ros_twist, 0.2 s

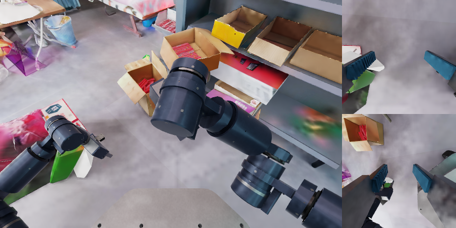R 465 13 602, 32 14 -94, -75 -57 -34, 47. L 490 326 327, 16 -13 -98, -63 -78 -1, 92. Base. Camera 154 -1 1063, 60 0 -80, 0 -100 0

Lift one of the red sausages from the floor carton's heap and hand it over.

right_twist: {linear: {x: 0.000, y: 0.000, z: 0.000}, angular: {x: 0.00, y: 0.00, z: 0.00}}
right_gripper: {position: 0.046}
left_twist: {linear: {x: 0.000, y: 0.000, z: 0.000}, angular: {x: 0.00, y: 0.00, z: 0.00}}
left_gripper: {position: 0.092}
cmd_vel: {linear: {x: 0.025, y: 0.000}, angular: {z: 0.00}}
